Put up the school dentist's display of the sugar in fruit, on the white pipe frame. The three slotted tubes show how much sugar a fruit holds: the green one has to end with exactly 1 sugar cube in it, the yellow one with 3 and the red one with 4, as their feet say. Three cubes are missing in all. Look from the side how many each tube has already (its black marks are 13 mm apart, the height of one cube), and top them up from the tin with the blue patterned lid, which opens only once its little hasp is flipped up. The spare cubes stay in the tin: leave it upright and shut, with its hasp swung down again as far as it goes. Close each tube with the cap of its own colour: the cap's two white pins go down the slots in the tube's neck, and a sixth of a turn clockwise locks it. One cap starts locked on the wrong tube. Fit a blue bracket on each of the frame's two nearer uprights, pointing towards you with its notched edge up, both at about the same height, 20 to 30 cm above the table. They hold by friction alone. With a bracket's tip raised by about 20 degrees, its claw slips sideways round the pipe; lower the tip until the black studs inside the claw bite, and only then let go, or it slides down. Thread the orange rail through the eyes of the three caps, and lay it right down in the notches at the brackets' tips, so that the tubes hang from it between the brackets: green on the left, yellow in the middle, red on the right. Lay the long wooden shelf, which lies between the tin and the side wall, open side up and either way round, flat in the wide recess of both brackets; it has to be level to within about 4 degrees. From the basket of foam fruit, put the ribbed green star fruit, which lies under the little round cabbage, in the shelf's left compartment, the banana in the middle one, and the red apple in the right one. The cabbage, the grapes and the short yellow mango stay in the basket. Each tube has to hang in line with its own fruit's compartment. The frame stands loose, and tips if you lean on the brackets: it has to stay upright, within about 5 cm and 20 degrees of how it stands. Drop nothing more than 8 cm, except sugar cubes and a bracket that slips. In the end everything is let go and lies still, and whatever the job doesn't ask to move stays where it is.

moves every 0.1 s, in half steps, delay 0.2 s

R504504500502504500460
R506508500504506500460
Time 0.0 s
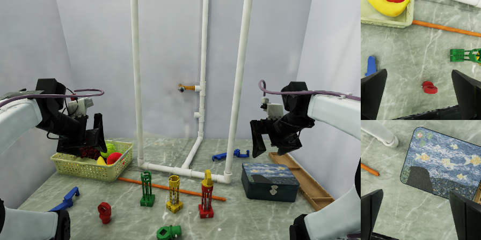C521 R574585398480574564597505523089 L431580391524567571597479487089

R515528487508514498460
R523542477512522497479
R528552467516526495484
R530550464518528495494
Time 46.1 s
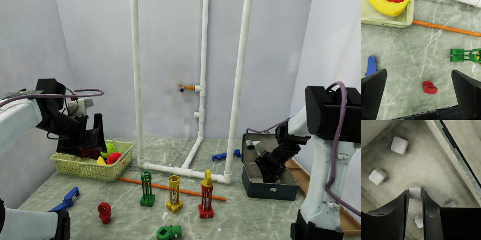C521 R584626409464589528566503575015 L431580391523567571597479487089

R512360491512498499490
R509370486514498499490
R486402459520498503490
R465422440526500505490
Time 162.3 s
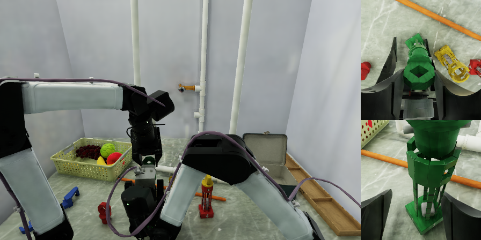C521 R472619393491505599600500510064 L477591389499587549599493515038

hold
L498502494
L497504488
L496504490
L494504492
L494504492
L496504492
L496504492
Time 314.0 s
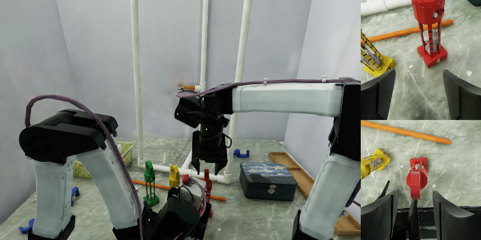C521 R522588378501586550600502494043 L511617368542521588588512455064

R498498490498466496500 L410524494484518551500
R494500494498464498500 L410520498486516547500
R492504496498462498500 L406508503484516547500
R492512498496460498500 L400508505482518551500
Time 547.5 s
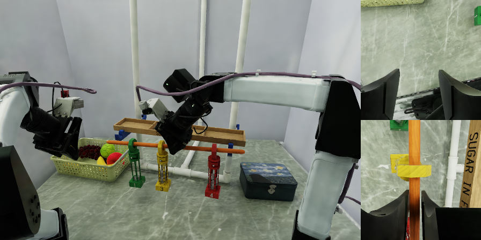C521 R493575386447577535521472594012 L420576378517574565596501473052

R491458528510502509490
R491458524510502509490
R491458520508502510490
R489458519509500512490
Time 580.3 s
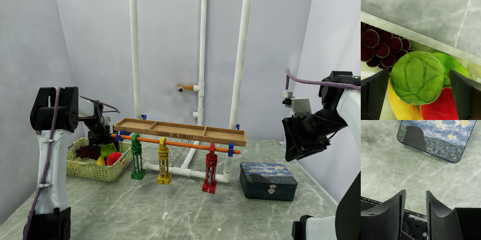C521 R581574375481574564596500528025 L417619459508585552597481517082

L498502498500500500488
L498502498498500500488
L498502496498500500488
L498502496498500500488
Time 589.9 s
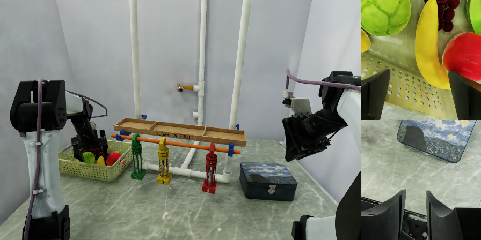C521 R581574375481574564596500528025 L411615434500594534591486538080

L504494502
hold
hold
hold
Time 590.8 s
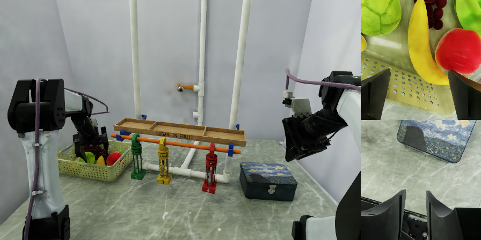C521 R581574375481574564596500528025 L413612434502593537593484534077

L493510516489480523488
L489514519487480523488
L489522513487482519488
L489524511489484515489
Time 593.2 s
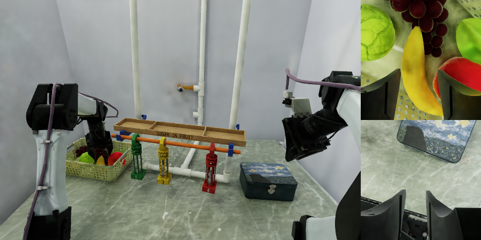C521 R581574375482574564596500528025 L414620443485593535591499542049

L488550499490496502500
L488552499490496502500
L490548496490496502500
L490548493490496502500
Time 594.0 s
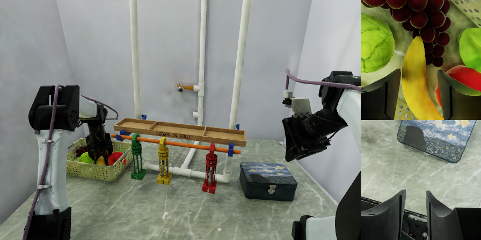C521 R581574375482574564596500528025 L412623445485593534590499543049

L494538490490496502500
L496536490490496502500
L496536490490498502500
L495532488490498502500
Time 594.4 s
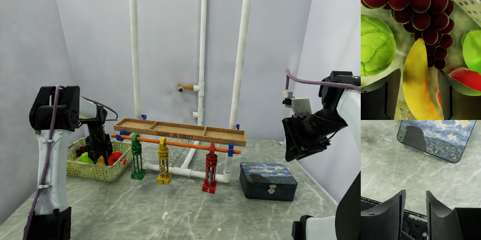C521 R581574375482574564596500528025 L412624445485593534590499543049

L498522490492498500500
L500500500500500500500
hold
hold
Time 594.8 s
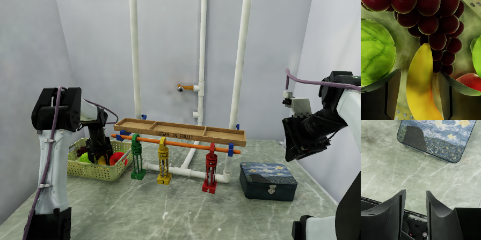C521 R581574375482574564596500528025 L412628444485594531590500543049

hold
L500500500500500500494
L500500500500500500494
L500500500500500500488
L500498500500500500488
L500498500500500500488
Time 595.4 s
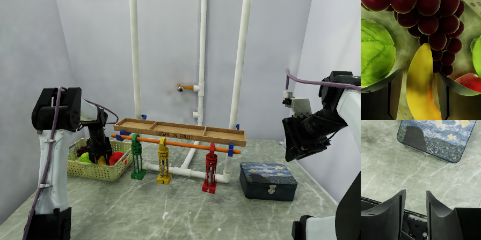C521 R581574375482574564596500528025 L412628444485594531590500543042

L498498500500500500488
L498498500500500500488
L498498500500500500488
L500498500500500500488
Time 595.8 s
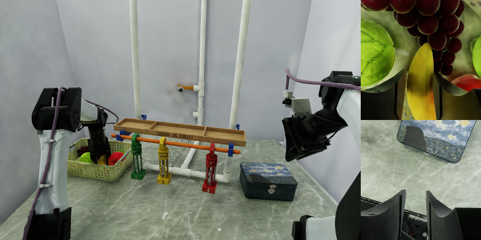C521 R581574375482574564596500528025 L412628444485594531590500543032

L500498498500500500494
L500494494498500500494
L500488490496500500494
L501466486494500500504
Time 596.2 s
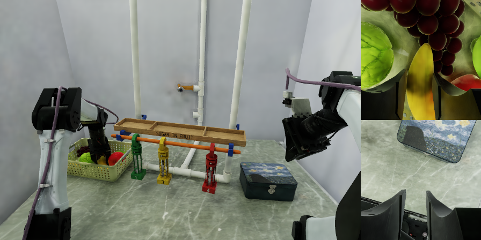C521 R581574375482574564596500528025 L412628444485594531590500543030

L503444482494500500500
L503420486
L504398494
L506386500508510500500
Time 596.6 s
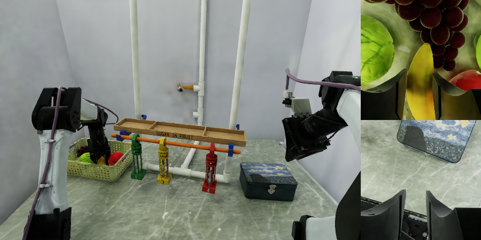C521 R581574375482574564596500528025 L412627442485595528590502543030

L508378502514518499500
L518374495520534499500
L524370493524544499500
L531364486526552497500
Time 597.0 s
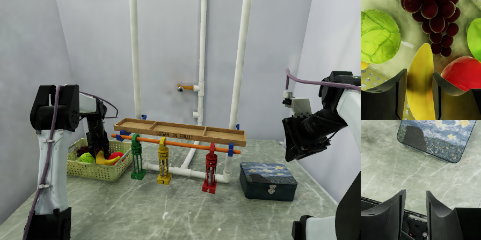C521 R581574375482574564596500528025 L412616442486595528592502538030

L539362478526556495500
L544362468524558495500
L550364463522560495500
L552364461524560497500
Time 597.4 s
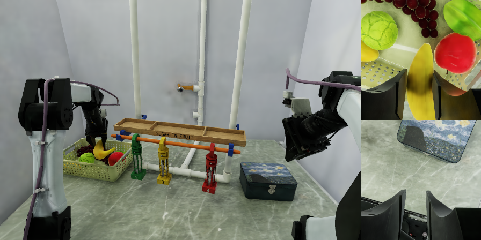C521 R581574375482574564596500528025 L415600440495592540599498517030

L554362463526560497500
L554366459528560497500
L554368457528560497500
L554376457528562497500
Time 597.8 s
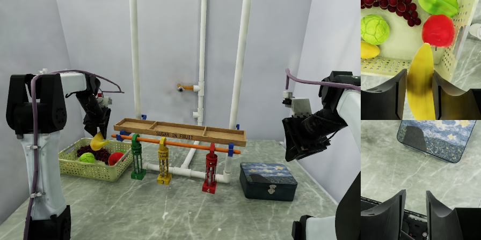C521 R581574375482574564596500528025 L421585435508588546600496491030

L556384457526562497500
L560394457526562497500
L564400455526562497500
L568408453528560497500
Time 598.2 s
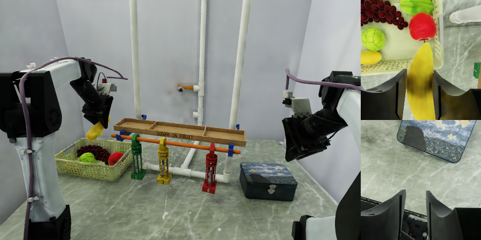C521 R581574375482574564596500528025 L426574431519584550595497469030

L570410455530560497500
L574416456530560497500
L576418460530560495500
L580426462530560495500
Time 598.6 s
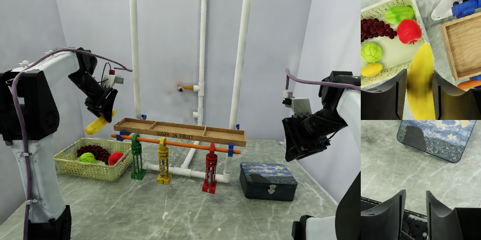C521 R581574375482574564596500528025 L435564426534580550582501442030

L584432462530560495500
L588436462530560495500
L592436463532558492500
L597438467532558492500
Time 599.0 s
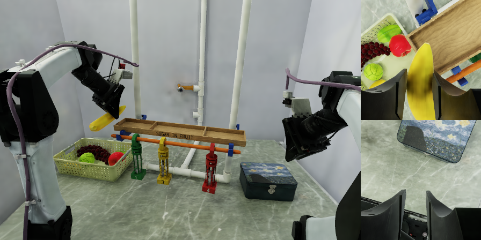C521 R581574375482574564596500528025 L445560423547576545564507423030

L599442467532556492500
L605444471532556492500
L605446473532556490500
L579446482529542489500
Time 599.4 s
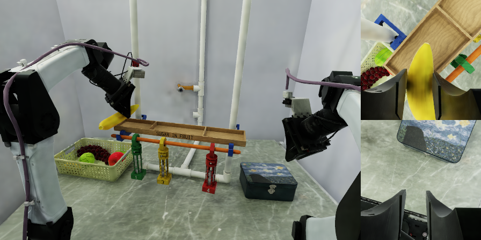C521 R581574375482574564596500528025 L457558420557573538545512411030

L580450488527540489500
L584454490526540491500
L582456490524538491500
L592462489522540491500
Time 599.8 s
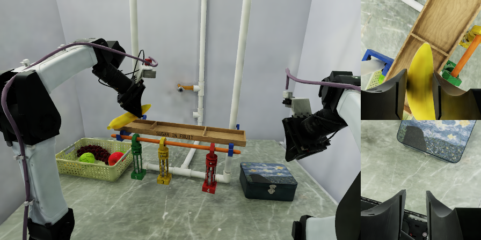C521 R581574375482574564596500528025 L470555416565570531524520405030

L592468489520540491500
L588468490520536491500
L595468485520540491500
L595468483520540491500
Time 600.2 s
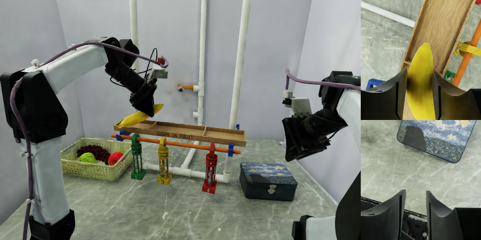C521 R581574375482574564596500528025 L481555415569569524509525403030

L589464486519540489500
L593470481518544491500
L587472478516544491500
L575474476514540491500
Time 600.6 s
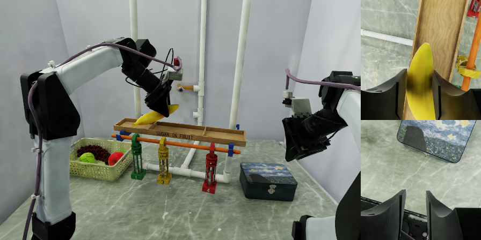C521 R581574375482574564596500528025 L496554414573567515490532406030

L565482475512538491500
L553484477512536491500
L545480482511532489500
L533488484509526490500
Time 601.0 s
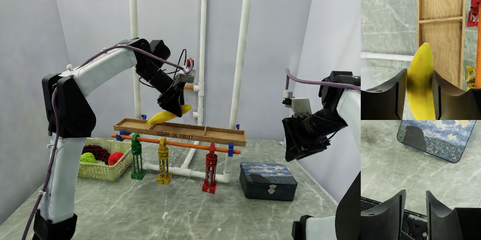C521 R581574375482574564596500528025 L506554413574566508476537410030

L521494483506518490500
L515496485504512490500
L513496485504510490500
L511480483505508488500
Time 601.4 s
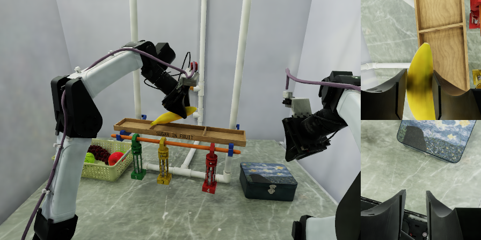C521 R581574375482574564596500528025 L509558413574567502468538414030

L509470480505508488500
L505470478505508488500
L505472478503508488500
L505470478503508488500
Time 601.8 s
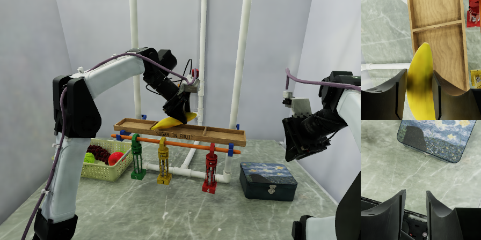C521 R581574375482574564596500528025 L509561413574568501467537413030

L507468480503508488500
L507468482503506488500
L507468480503506488500
L507468482503506488500
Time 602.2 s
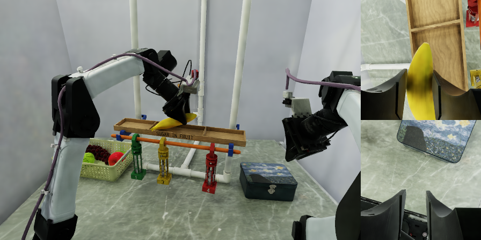C521 R581574375482574564596500528025 L509561413574568501467537413030

L507468482504506490500
L507474486504506492500
L506484492502504494500
L502490498
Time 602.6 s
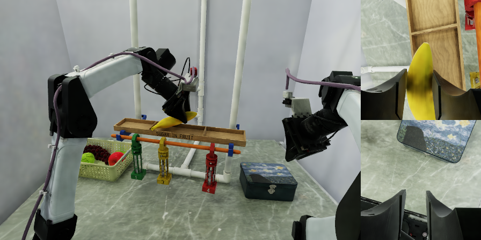C521 R581574375482574564596500528025 L510558411576565500467540414030

L500496502
L498498504
L498500504
L498500504
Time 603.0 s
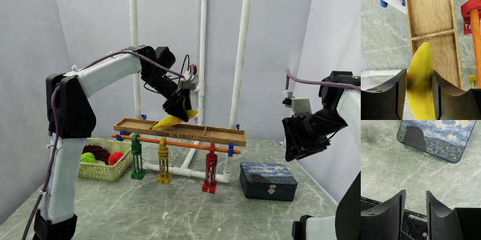C521 R581574375482574564596500528025 L511557410577563499466540415030

L498500504
L498500504
L498500504
hold
L500500500506502502500
L500502498510504504500
L500504496518508507500
L498508494522510509500
L498514490527512511500
L496520492527510513500
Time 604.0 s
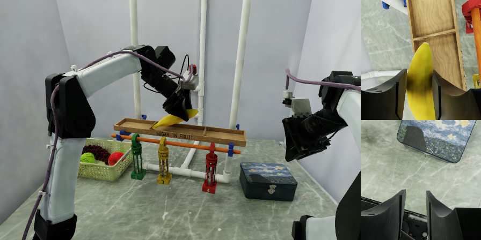C521 R581574375482574564596500528025 L511556410578563500464544418030

L496520496529510513500
L496520500529510513500
L496522504527508513500
L496524504523506511500
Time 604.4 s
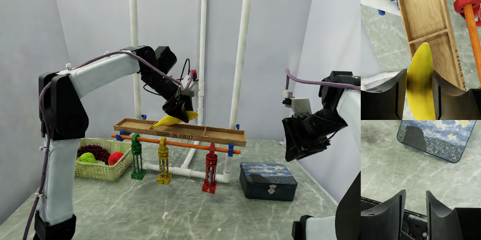C521 R581574375482574564596500528025 L511557407576565502456553428030

L494528506514502509500
L494530508510500507500
L496526508506498506500
L496526508504496506500
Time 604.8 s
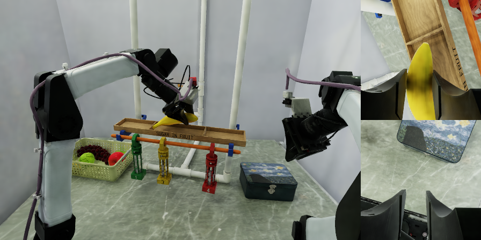C521 R581574375482574564596500528025 L511559407574567504452557434030

L496526508504496506500
L494524506504496506500
L494526504502496506500
L496526504502496506500
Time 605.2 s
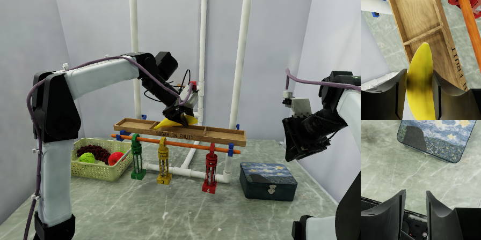C521 R581574375482574564596500528025 L511561407574567504452558434030

L496524504502496506500
L496526504502496506500
L494526504502496506500
L494524502502496506500
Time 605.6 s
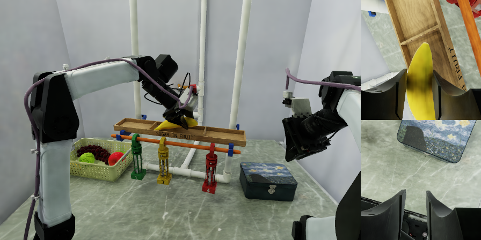C521 R581574375482574564596500528025 L511563407574567505452558435030

L494522502500496506500
L494522504500496506500
L494522504500496508500
L494522504500496508500
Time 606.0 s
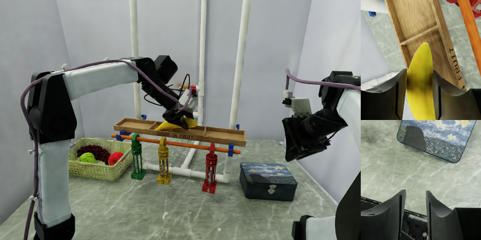C521 R581574375482574564596500528025 L511563407575566505452559435030

L494522502500496508500
L494520502498498506500
L494518502498498506500
L494516502496498506500
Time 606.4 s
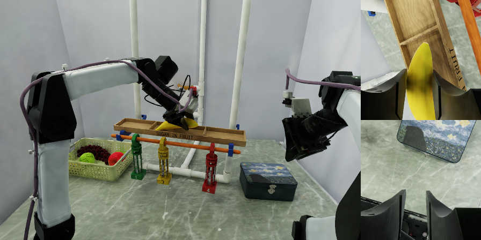C521 R581574375482574564596500528025 L512564408574567506452559436030

L494516502496498504500
L500500500500500500500
L500500500
hold
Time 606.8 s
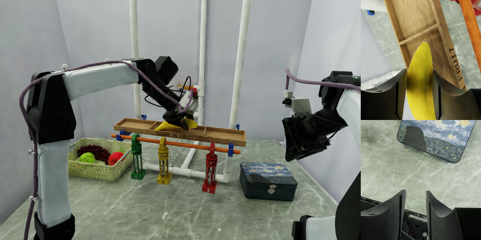C521 R581574375482574564596500528025 L511564408574567507451560436030

hold
L500498498500500500514
L500498498500500500514
L500498498500500500512
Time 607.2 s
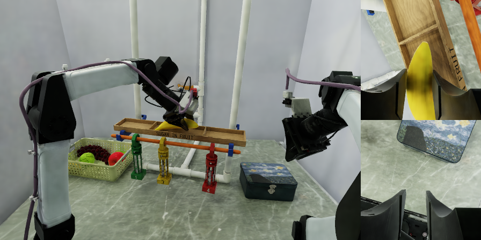C521 R581574375482574564596500528025 L511565408574567507451560436032

L502496498
L500494498
L500490498
L496478498
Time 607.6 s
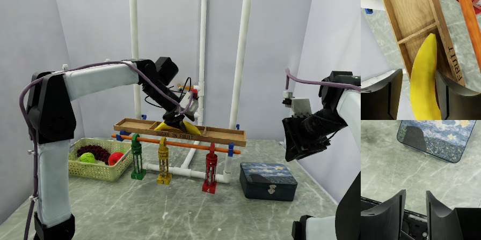C521 R581574375482574564596500528025 L511565408573568507451559436043

L492464498
L488440499
L486422499
L480418499500500498500
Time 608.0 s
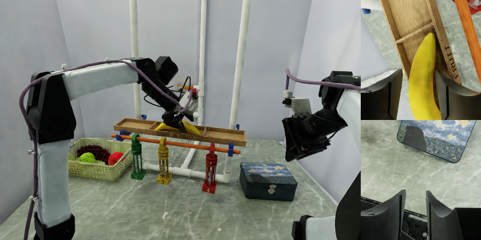C521 R581574375482574564596500528025 L510563407573569507451558435043

L476426499
L476452497482490503500
L478474495472480503500
L474498495462470502500
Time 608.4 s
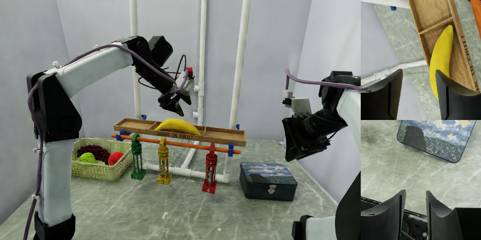C521 R581574375482574564596500528025 L508548408574566511454563437043

L472504499458462498500
L462506508458456496500
L461502514460452492500
L455500518461452490500
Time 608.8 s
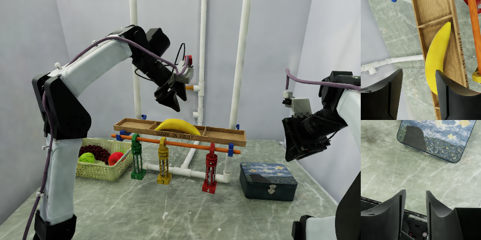C521 R581574375482574564596500528025 L504546408572568511462553424043

L451498518463450488500
L445498515463452486500
L440494509465452484500
L438486507471452479500
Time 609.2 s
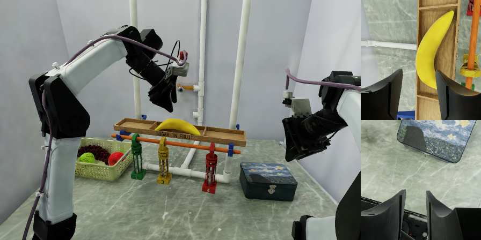C521 R581574375482574564596500528025 L495549411570570516486535407043

L440482507475454477500
L442482507477454475500
L444480511477456473500
L443486513477456473500
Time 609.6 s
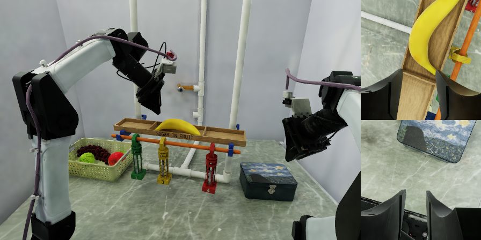C521 R581574375482574564596500528025 L482550412567570524512521403043

L443486513477456473500
L442488511479456473500
L442486509479456473500
L442488507481456475500
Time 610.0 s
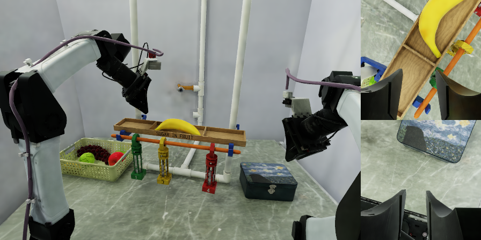C521 R581574375482574564596500528025 L470551414565569532538506408043

L442488509481456475500
L442492509481458475500
L442494511481458475500
L444496511481456475500
